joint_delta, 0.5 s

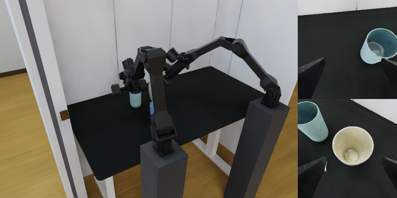R joints 38 137 102 -15 0 0, 473 38 129, 50 39 -77, 61 -79 -1, 86. L joints -7 109 57 2 0 0, 454 273 140, 64 -8 -77, -12 -99 0, 86. Camera -555 718 799, 73 -42 -54, -50 -87 0

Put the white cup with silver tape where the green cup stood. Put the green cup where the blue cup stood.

R499444453488498497501 L500500500500500500501
